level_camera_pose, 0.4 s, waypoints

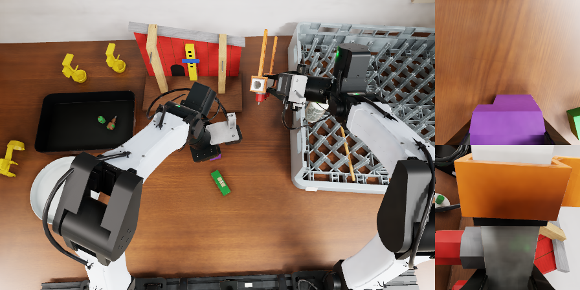R 114 591 389, -91 26 33, 10 -62 78, 24. L -13 752 283, 31 95 8, 26 0 -97, 41. Camera 792, 0 93 36, 100 0 0
R529648347409526533510438578024 L497688321531595508526500403041

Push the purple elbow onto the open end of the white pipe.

R529648347409526533510438578012 L496647306537581545508546411030
